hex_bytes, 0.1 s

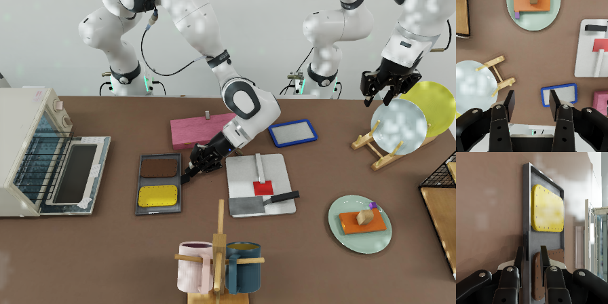R -97 855 549, -74 52 -42, -55 -83 -5, 20. L 403 575 594, 0 100 0, -100 0 -10, 50. Camera 894, 2 81 59, 100 -3 0

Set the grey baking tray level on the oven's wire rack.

802800820800800800C4D8008008008008008006DD
